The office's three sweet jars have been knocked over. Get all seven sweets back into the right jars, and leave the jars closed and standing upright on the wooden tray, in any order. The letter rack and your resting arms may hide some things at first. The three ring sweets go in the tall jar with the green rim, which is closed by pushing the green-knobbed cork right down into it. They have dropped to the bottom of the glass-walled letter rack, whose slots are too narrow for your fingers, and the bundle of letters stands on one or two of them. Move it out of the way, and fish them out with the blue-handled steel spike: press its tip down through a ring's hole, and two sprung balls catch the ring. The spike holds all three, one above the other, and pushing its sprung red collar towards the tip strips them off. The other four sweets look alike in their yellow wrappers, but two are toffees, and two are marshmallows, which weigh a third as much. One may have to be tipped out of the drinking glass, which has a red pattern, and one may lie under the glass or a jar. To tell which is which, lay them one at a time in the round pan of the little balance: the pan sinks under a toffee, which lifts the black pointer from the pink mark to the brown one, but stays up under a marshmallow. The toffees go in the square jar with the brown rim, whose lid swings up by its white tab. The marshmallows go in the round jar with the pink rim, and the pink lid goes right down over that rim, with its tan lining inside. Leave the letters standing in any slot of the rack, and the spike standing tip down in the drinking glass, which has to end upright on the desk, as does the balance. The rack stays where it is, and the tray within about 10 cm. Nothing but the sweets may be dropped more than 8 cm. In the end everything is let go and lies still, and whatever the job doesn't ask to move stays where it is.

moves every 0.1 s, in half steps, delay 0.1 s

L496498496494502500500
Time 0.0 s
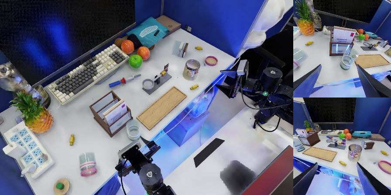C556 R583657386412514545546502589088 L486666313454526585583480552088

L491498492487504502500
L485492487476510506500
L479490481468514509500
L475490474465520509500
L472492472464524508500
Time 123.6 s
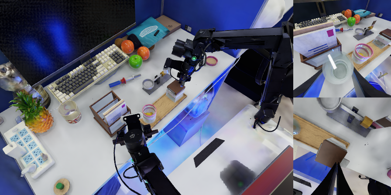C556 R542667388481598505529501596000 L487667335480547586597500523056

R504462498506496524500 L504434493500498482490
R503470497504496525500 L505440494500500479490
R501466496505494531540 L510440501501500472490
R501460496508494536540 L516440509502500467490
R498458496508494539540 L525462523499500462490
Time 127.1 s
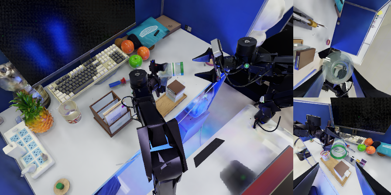C556 R551636383402520505506501600081 L523643385557515581484405529056

L503496500
L501496499
hold
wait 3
R485504502
R466508505
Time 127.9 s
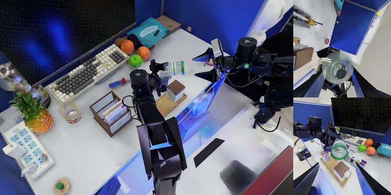C556 R550637383402520505505501600081 L523642385558513581482406528056

R454508507
R454500510
R459498509
R466496508
R472496504
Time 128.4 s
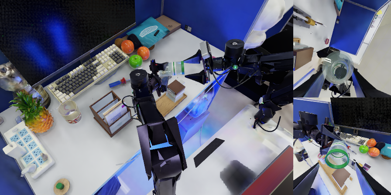C556 R541640384402521504505502600081 L523642385558513581482406528056

R478496504
R480494504
R489494503
R489494503
R485496502
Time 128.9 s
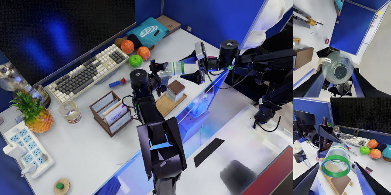C556 R537641385402520505505501600081 L523642385558514581482406528056

R482496502
R486494504
R492494503
R496494502
R497492503502500504460
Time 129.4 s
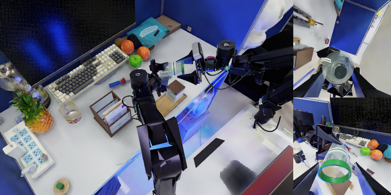C556 R534641385402521505505501600081 L523642385558513581482406528056

R497492503502500504460
R499494501501500501460
R500498503500502500460
R500498503500502500460
R501498501500502500460
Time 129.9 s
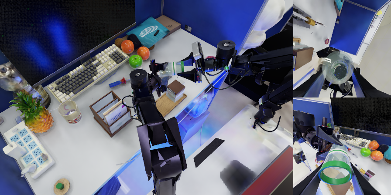C556 R534641384402519504504501600056 L523642385558514581482406528056

hold
hold
hold
hold
L500500500499500501527
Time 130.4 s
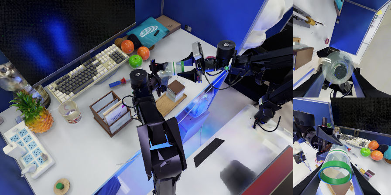C556 R534640384402520504504501600056 L523642385558513580482406529056

L499500501499500501527
L499500501500500500522
R498494496 L499504501
R498494496 L499504501
R498494496 L499504501
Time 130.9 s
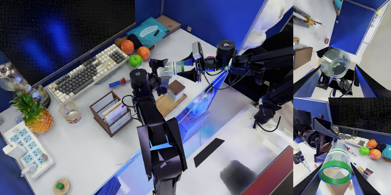C556 R534641385402521506507501600056 L523641385558513580483406528081

R497494497 L499504501
R499496499 L499504501
hold
hold
hold
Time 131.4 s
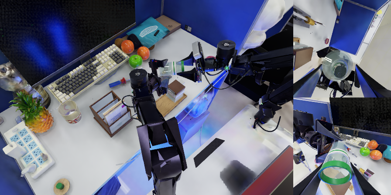C556 R534640385402520505506501600056 L523642385558513580482406528081

hold
L492498491
L485496481
L472492459500500503500
L464488444500502506500
L462486447501506517500
L465488455503508527500
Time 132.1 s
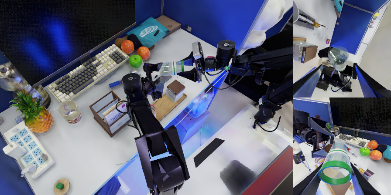C556 R534640385402520505506501600056 L516640378557515581484405528081

R496504496500500492490 L471488463503510535500
R493508493499500486490 L473488470504512541500
R492518491497500473490 L474488472504512544500
R492526488497500465490 L473490470505512545500
R492532485496500459490 L473490470505512545469
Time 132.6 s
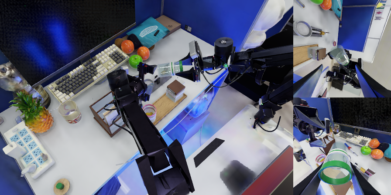C556 R532640384404528504505502600056 L508636372556528578513404525081

R493536483496500456490 L470490470505512545469
R495536485495502455490 L470490470505510545481
R496536483496502456490 L470488470504510547500
R499534483495502458490 L470486470504510547500
R499534483495500458490 L470486470502512545500
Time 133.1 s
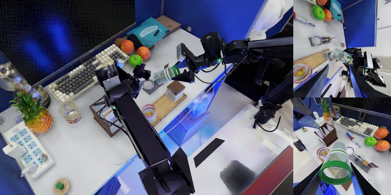C556 R528644380417555503505503600056 L500632366549543576547414518051

R501532484495500458490 L470488470504512544500
R502532483496500456490 L470490470504512544500
R503530481496500456490 L467492471504512544500
R505530483495502458490 L469488472504512544500
R508530483496502459490 L470498470504518541500
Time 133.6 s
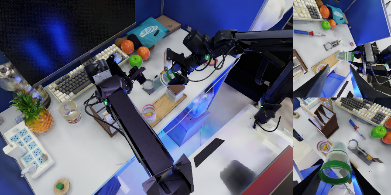C556 R524648376436577500505504600056 L492628361538555575574434510051

R509530484496502459490 L471508469502524537500
R510530482496500459490 L471522469499532531500
R512532484496500459490 L473532470496536529500
R515536486499498459490 L476532470496540526500
R516538488502496459490 L479528470497542524500
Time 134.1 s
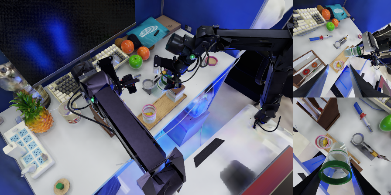C556 R521652373458591498506505600056 L483631355536564568590456493051

R519540488503496460490 L480528469500542524500
R519540488505494461490 L481528467498542523500
R521540489504494463490 L478528467497540524500
R522538490504494463490 L476530467496540526500
R525538493502496467490 L476530467496540526500
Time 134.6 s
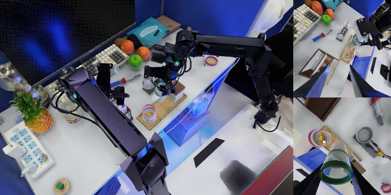C556 R519660371480598499503502600056 L476638350541572556591475466051

R527538494501496472490 L476530467497540524500
R525534496503496476490 L478528467496538523500
R522528496502498480490 L480524471495536520500
R522520496502498483490 L489518477498528514500
R523512499501498484490 L493514478496522510500
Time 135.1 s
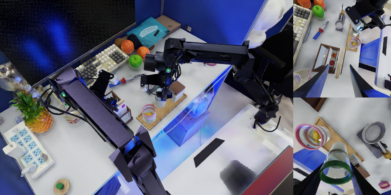C556 R519667370493600499502501600056 L469644345539581544581492442051

R523510499501498487490 L493512481498518509500
R525508499501498487490 L495512482496516507500
R525508499499498489490 L496510483497514506500
R523508499501500490490 L498510485496514504500
R523510499502500489490 L498508485496512504500
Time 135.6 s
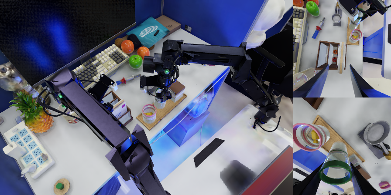C556 R519669370495600499501501600056 L465647342537584539574499433051

R521506500501500490490 L498510485496512504500
R523506499501498490490 L501506487496510502500
R523506499499498489490 L504504490496506499500
R523504499501500490490 L508500491
R524502500501500490490 L508500491
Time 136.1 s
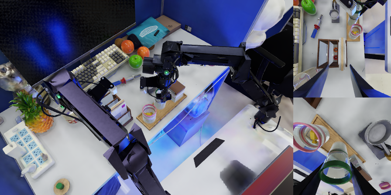C556 R519670370495600499501501600056 L464648341536586536569502428051

R524502500501500490490 L509500492
R521500500501500490490 L509500492
R518498500501500493490 L508500494
R510498501 L504500496
R506500500 L503500497
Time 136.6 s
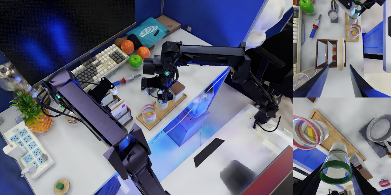C556 R521671370499600499501501600056 L464648340537586535569500428051

R503498500
hold
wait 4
R500506500
R500512500
R497510500
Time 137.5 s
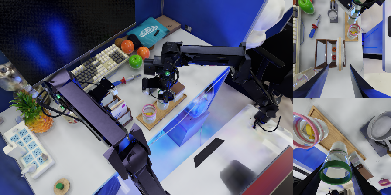C556 R522671370500600499501501600056 L465649340537586535569499428051

R496508502
R496510502
R497508500
R496504502
R496500502500500500518
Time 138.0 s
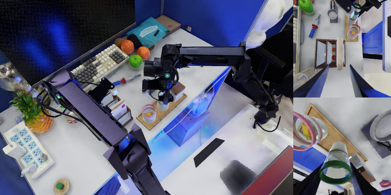C556 R522673369500600499501501600056 L465649340537586535569499428051

R497500500500500500518
R497502500500500500515
R500508500
R500506500
R500506500
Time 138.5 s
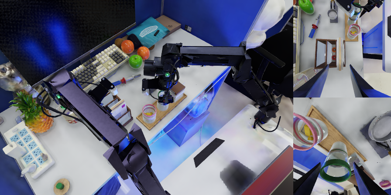C556 R522672370499600500501500600073 L465649340537586535569499428051

R500504500
hold
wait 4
L507514507
L511526512
L506522514
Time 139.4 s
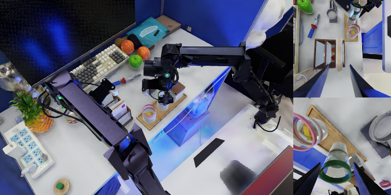C556 R522673370500600499501501600073 L466650340538586534569499427051

L505518512
L506518511
L508518512
L503516511
L500508508
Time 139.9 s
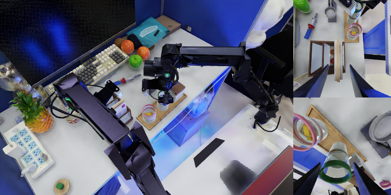C556 R522673370500600499501501600073 L468655342538586534568499427051

L500508508
L503512508
L505514510
L503512508
L500506506
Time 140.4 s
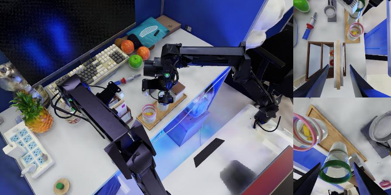C556 R522673370500600499501501600073 L469658343538586534568499427051

L499502504
L500500503501500501460
L499500501501500501460
L500500503501500501463
L500500503500500500481
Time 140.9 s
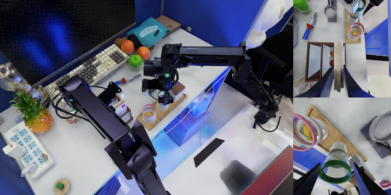C556 R522673370500600499501501600073 L469658343537586535569500427020

L499500501500500500481
L499500501500500500481
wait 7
R500480500500500503500 L504494496506500505490
R500460500 L508486491512500511490
R506438505500500506500 L512474487518500519490
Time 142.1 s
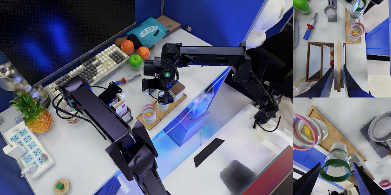C556 R522671370499600500501500600073 L469658343536586536568502427020

R516430512500502506500 L512466487523500523490
R518450510 L505474494517500518490
R528458525 L504476498512500511490
R542466540500504500500 L504474496510500509490
R549464550501506501500 L508464491510500509490
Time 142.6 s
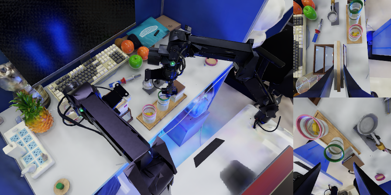C556 R525660373496600500502500600073 L472652340526585546567518428020

R552466552501506501515 L505462494509500508490
R551474551500504500515 L504464496506500505490
R551478551500504500509 L504464496
R531484531 L504476498
R530496532 L503478500
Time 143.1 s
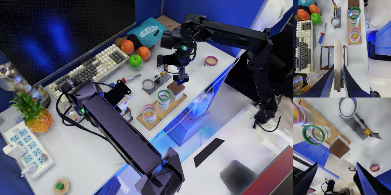C556 R538654386497600501508499600087 L473644339522584550566525429020

R540508539500502500500 L500474500
R551510554 L499470501
R532502536 L500484500
R529504534500502503500 L497488503
R536510540 L493486507
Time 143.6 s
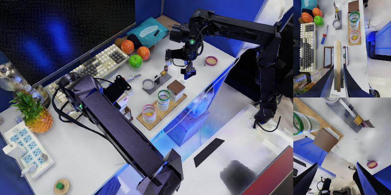C556 R547656395499600501511499599087 L473639339522583551566525429020

R550514555500504503500 L491482510
R532506536 L495488506
R530506532500500503500 L491494510
R538510539500502503500 L484494518
R551514554 L480494522
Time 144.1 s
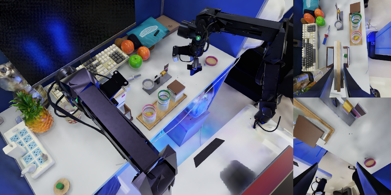C556 R557660405499600501514500599087 L471636341522583551566525429020

R532508536 L487496515
R529508534500500503500 L488498513
R538510539499502501500 L484498518
R552514552 L480498522
R533508535 L485500514
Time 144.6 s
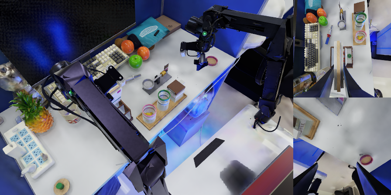C556 R567663416499600500518500598087 L467635346522583550566525429020

R530508532501500501500 L487500512
R538510539501502501500 L485498516
R552514552500504500500 L483500519
R535510536 L489500512
R532514534499500501500 L492500509
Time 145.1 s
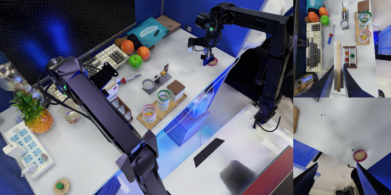C556 R578666426500600501521499598087 L463635350522584550566525430020

R536518540499502501500 L492498509
R550520553 L491500510
R533514535 L495500506
R530510535500500500500 L496500504
R533512538500502500500 L495498506
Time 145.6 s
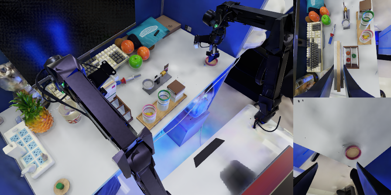C556 R587669435500600500523500597087 L461636351522584550566525430020

R539514540 L493500507
R532510534499502501500 L495500506
R517506523 L497500503
R514506518 L497498503
R514506515500500503500 L497498503
